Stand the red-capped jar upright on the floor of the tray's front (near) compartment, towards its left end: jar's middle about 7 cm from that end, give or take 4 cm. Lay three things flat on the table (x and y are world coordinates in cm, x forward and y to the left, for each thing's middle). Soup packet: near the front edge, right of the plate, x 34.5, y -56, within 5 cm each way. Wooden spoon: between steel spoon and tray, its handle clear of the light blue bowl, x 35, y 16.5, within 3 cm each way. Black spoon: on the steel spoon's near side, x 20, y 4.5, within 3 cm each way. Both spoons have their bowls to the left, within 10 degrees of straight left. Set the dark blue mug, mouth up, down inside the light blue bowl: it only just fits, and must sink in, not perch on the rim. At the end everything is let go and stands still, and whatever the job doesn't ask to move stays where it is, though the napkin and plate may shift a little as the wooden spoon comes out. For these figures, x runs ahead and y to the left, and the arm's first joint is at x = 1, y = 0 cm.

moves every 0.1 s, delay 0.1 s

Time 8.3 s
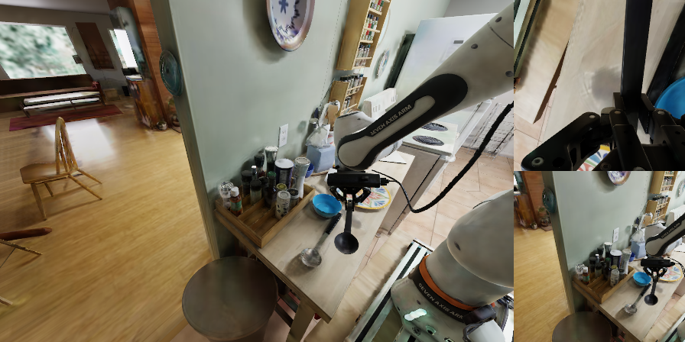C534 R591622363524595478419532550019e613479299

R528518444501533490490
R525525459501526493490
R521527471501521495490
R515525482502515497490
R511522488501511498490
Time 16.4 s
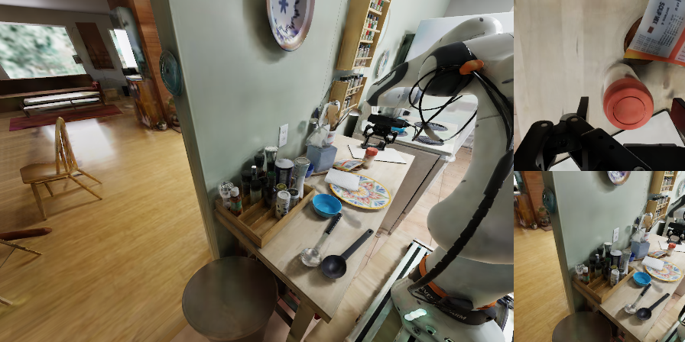C534 R659609464499600498428501570079e621504358

R502525509
R501510508
R501500507503499499500
R500497506503500500500
R500498504
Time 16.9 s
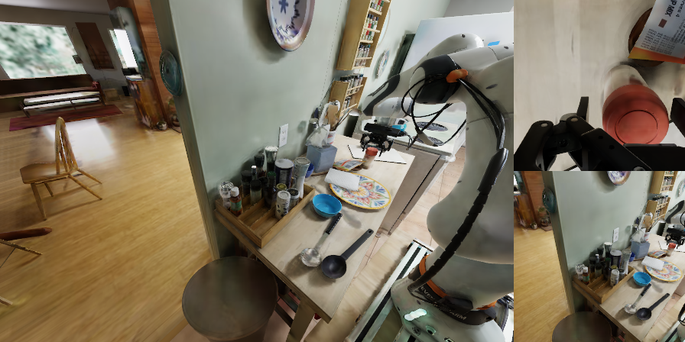C534 R660618466500600497428502570079e621509362

R500499503
R500499503
R500499503
R499499503
R499499503
R499500503
R499500503
R499500503
R499500502
R500500502
R500500502
hold
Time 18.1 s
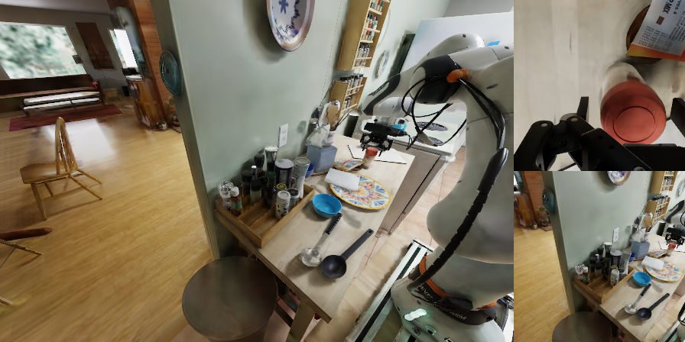C534 R660617466499600498428501570079e621509362

hold
R499500501502500499460
R499500501502500499460
R499500500501500499460
R500500498501500500460
R500501498500500500460
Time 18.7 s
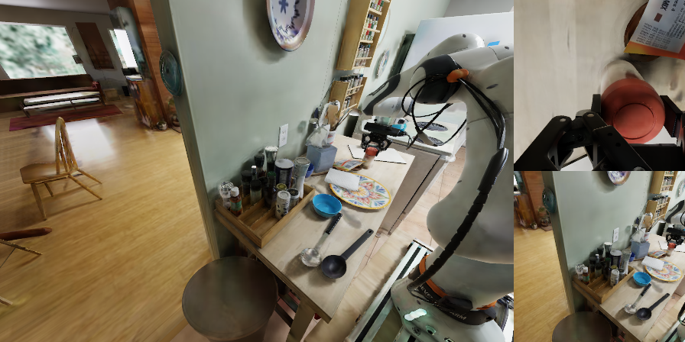C534 R660617467500600499428500570058e621509362

R500501498500500500460
R499501498500500500460
R499501498
R499489498
R499477498
R499453497
R498431495
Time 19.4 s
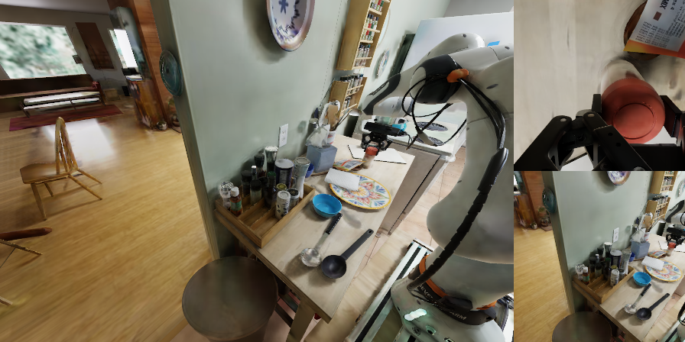C534 R660616468499600500428500570057e621508361

R485424479501500498490
R472426463501500497490
R456449442501501495490
R442471426501502495490
R435488416502502494490
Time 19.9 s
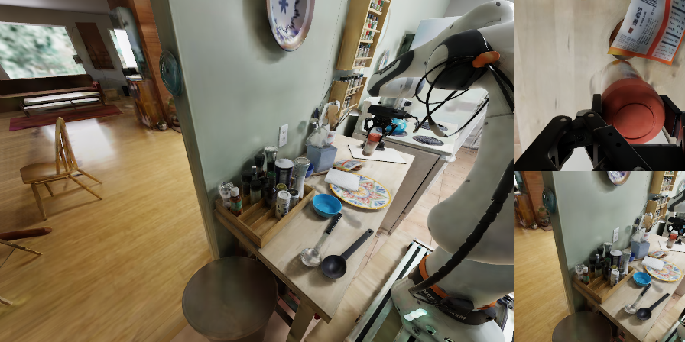C534 R650593462500600502427499568057e618496348

R434496412503502494490
R435497410504502494490
R435496410505502495490
R436495411507501495490
R437494413507501496490
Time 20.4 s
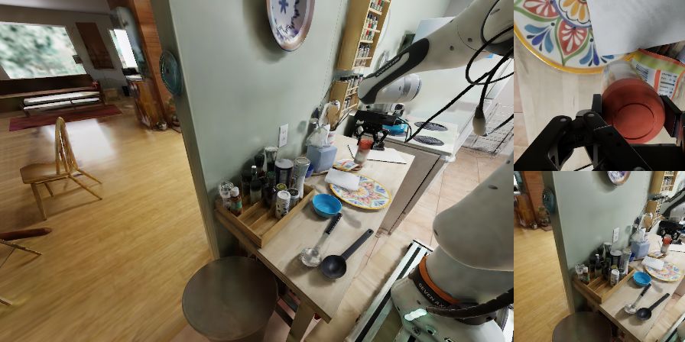C534 R626594437506600504427502569057e613484324

R437494414507501496490
R438494417508501496490
R438494419508502495490
R439495421508502495490
R440495423508502495490
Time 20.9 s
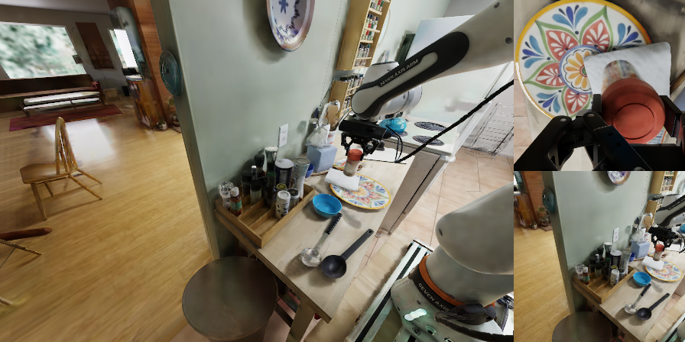C534 R601593411510599508427502569057e614480299

R441495425508501495490
R443495427508501495490
R444495428508502495490
R443495429507502496490
R442495429507503497490
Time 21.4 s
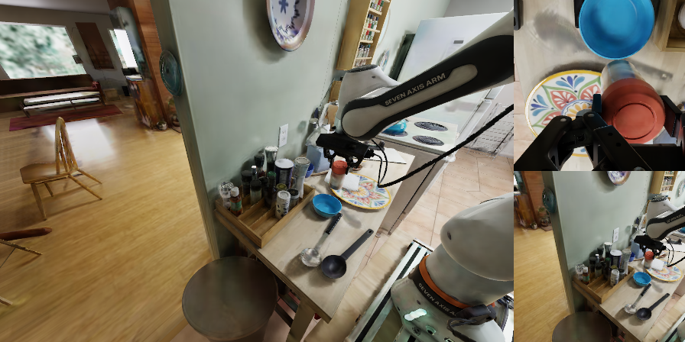C534 R575593387516598514426502568057e616482280

R442495431507503497490
R442495432506503497490
R441496435506503497490
R440496438506503496490
R434496447506503496490
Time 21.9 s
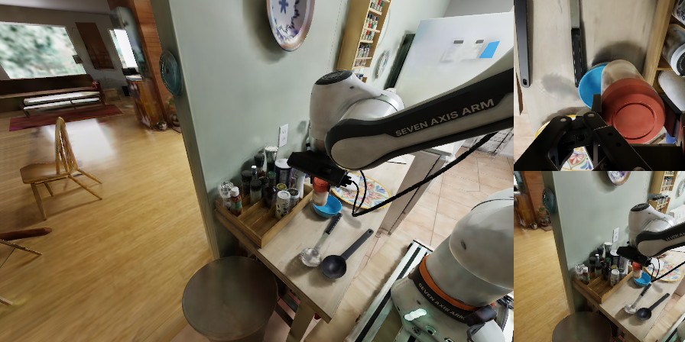C534 R551593363520596521426501568057e616484273

R427496455505503496490
R418500469504503497490
R412503481502503496490
R412506495502504496490
R412509505502504495490
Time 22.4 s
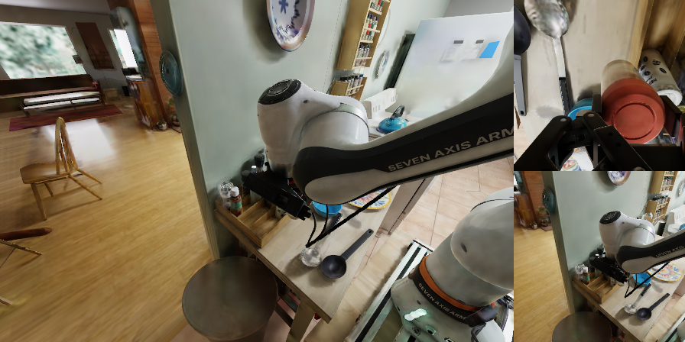C534 R523593349524593529426498567057e606483282

R432519509500504497490
R451529509499504498490
R473525507499504499490
R487516505500504499490
R494504503502503499490
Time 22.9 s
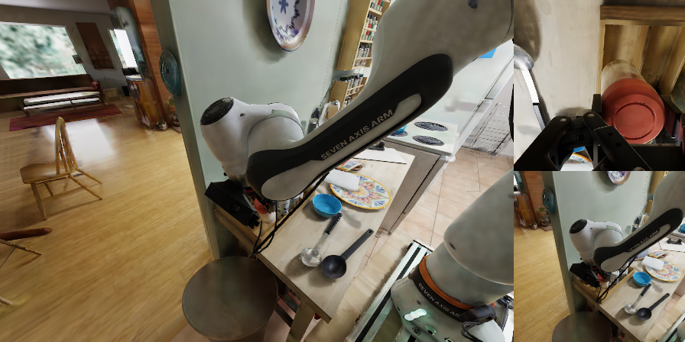C534 R506602350526593526427502568057e592483306

R497496502504502499490
R499493503505501499490
R501493503505501499490
R502494504505501499490
R502494504505501499490
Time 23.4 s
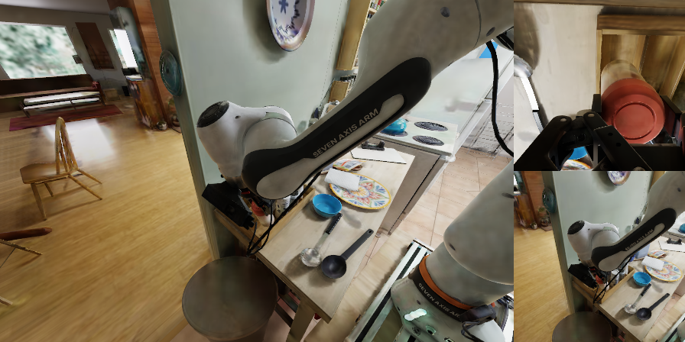C534 R504602350526593525427502569057e591483310

R503494504505501499490
R503494504505501499490
R503494504505501499490
R503494504505501499490
R503494504505501499490
R502495504504501499490
R502495503503501499490
R501496502
R501497501
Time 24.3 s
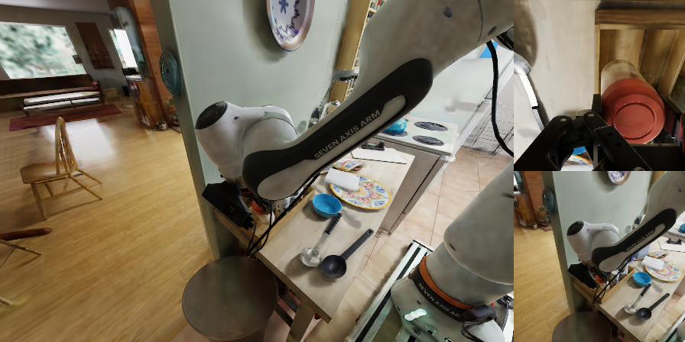C534 R505601351527592527428501569057e591483310

R501498500
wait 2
R500506501
R500513501
R500520500
R499527499
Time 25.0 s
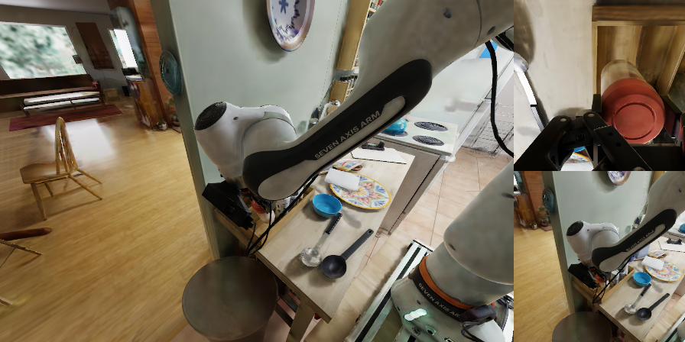C534 R505601352527592529428500570057e591483310

R502527501494500505490
R505525503489499510490
R509520508485500514490
R514514512483499516490
R517508515484499517490
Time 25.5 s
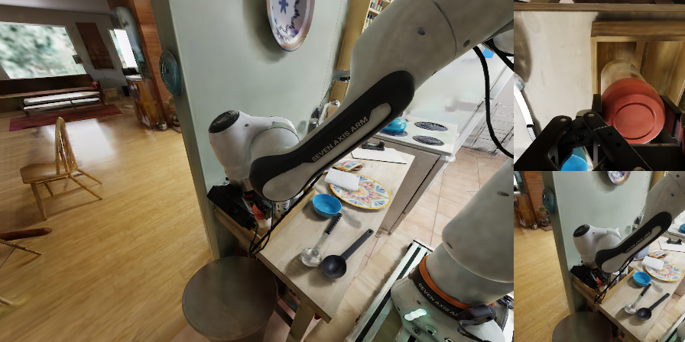C534 R505609352521596518429502571057e591484313

R518506515486498517490
R516507512490498515490
R514510510493499512490
R510511507496499509490
R508511505498499506490
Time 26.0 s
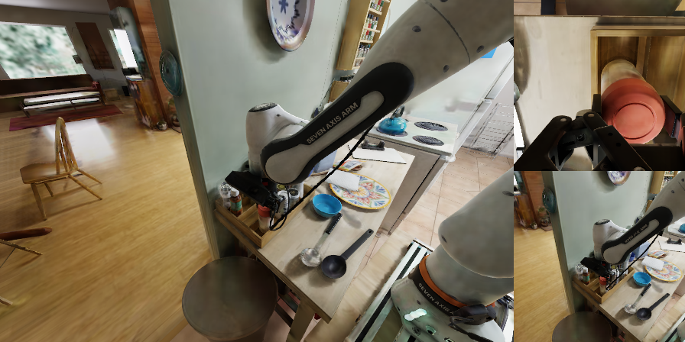C534 R509613356504600501429503570057e594482309

R506509504499499505490
R504508503499500504490
R503506502499500504490
R503505502499500504490
R502504503499500503490
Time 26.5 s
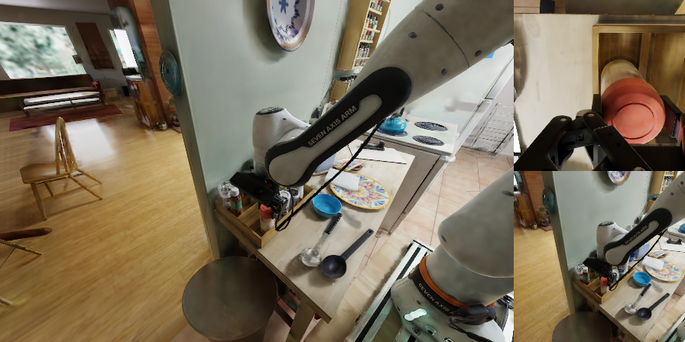C534 R510615357502600499428502570057e594482309

R502503503499500503490
R502503503499500503490
R502503503499500503490
R502503503499500503490
R502503503
R502503503
R502503503
R503503501
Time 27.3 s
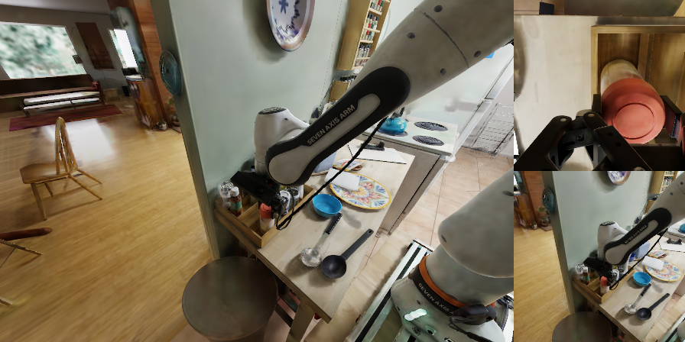C534 R510615357500600498428501570057e594482309

R503503500
R503503500
R503503500
R502503500
R502503500
R502503500
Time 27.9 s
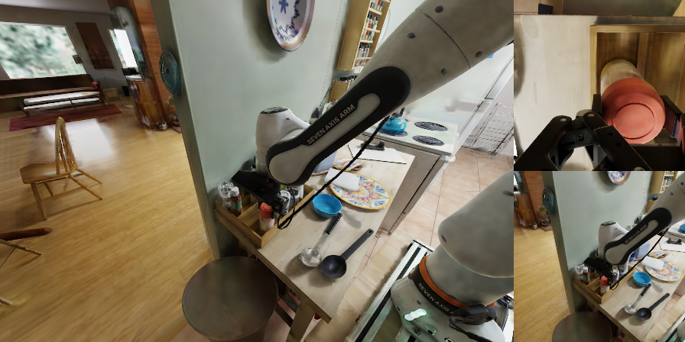C534 R510615358499600498428501570057e595482309

R502503500
R502503500
R502503500501500500519
R502503500501500500519
R502503500501500500519
R502502500500500499513
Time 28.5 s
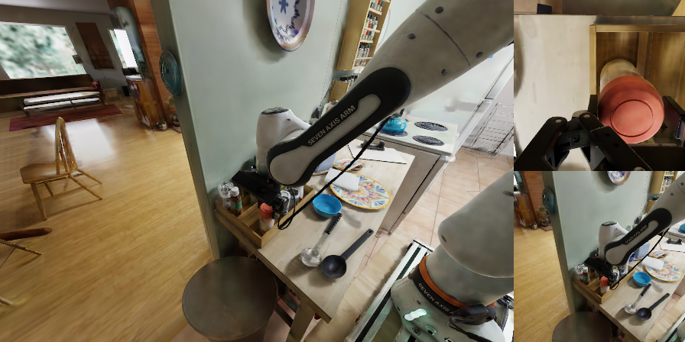C534 R510616358498600499428500570068e595482308

R501488500
R500475500
R500451499
R500431498
R501414500
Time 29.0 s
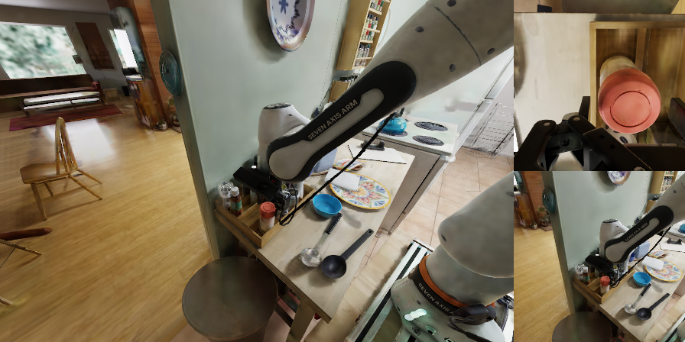C534 R511609359498600498429500570076e597482303

R503406500501498499500
R518421516501496500494
R532439531501495501494
R545466547500494501489
R551484555499494501494
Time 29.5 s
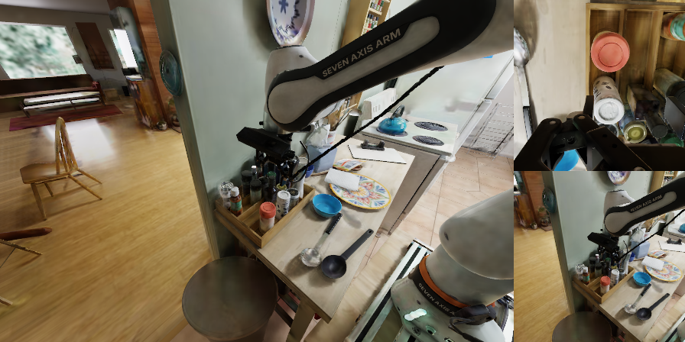C534 R516583367497600502427496568069e603481289

R553496559499493501489
R555501561500493500494
R553503562501493500489
R551504564502493500494
R550505566502492500489
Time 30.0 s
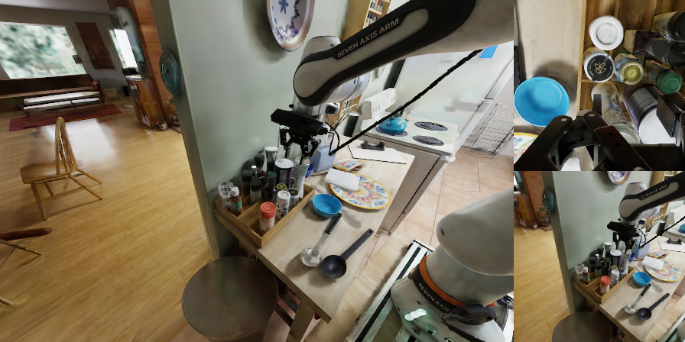C534 R536580390492600503422492562054e605480291

R550505568501492500494
R549504570501492500489
R548503572501492500494
R547511573501492499491
R546519573500493499500
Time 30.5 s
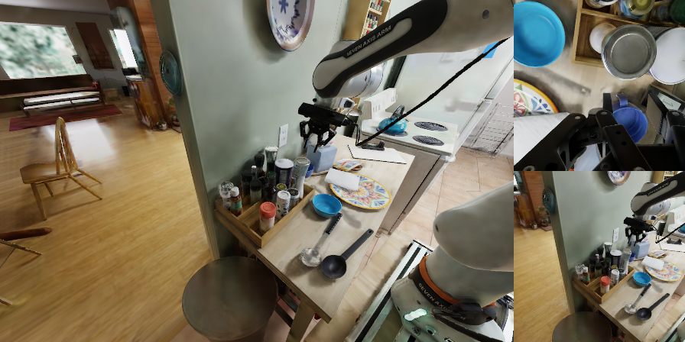C534 R557581413489599507417487555039e606480302

R542535568499494499493
R538549564499495499500
R531561555499496498500
R526569548498497498500
R518562537498498498500
